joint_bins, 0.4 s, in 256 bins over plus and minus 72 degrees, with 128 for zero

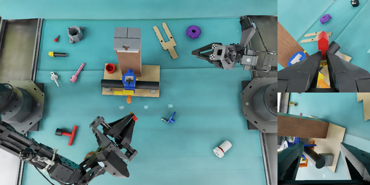R joints -35 -29 70 -39 -17 101, 146 -186 146, 35 82 -45, 17 -52 -83, 47. L joints -36 20 22 87 82 -103, -68 30 171, 75 -64 -13, -61 -62 -49, 5. Camera -158 -3 784, 26 2 -96, 0 -100 -2

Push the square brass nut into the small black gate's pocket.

82 133 132 76 103 94 179 128 128 128 128 128 128 0
